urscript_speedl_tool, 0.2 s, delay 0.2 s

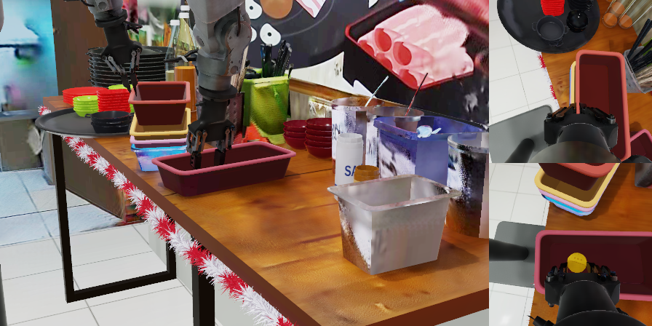R -79 365 1204, -14 97 19, 82 0 58, 46. L -256 236 1421, 16 95 28, 97 -20 12, 9. Camera 392, 0 27 96, 100 0 0

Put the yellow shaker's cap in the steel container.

speedl(in_tool([-0.021, 0.000, -0.266, 0.01, 0.00, 0.02]), a=5) # right
rq_move(160) # right
speedl(in_tool([0.000, 0.000, 0.000, 0.00, 0.00, 0.00]), a=5) # left
rq_move(255) # left
